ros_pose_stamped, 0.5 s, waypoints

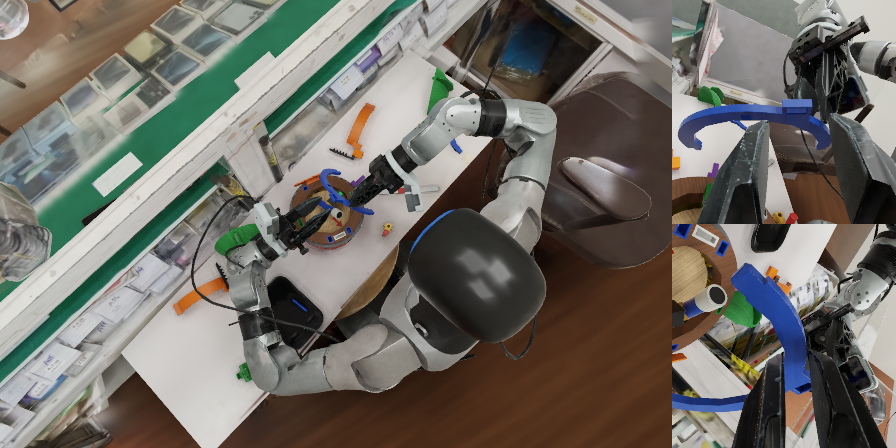R 222 -16 209, 13 85 -51, -41 52 75, 12. L 252 37 213, -10 -98 18, -90 17 40, 30. Camera 82 155 919, 18 -16 -97, -67 -74 0
right_pose: {position: {x: 0.2219, y: -0.0162, z: 0.2091}, orientation: {x: -0.156, y: 0.856, z: 0.467, w: 0.158}}
right_gripper: {position: 0.0118}
left_pose: {position: {x: 0.2524, y: 0.0365, z: 0.2128}, orientation: {x: 0.516, y: -0.377, z: 0.386, w: 0.665}}
left_gripper: {position: 0.0303}

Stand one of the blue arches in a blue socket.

right_gripper: {position: 0.0000}
left_pose: {position: {x: 0.2497, y: 0.0159, z: 0.2164}, orientation: {x: 0.516, y: -0.380, z: 0.384, w: 0.665}}
left_gripper: {position: 0.0302}
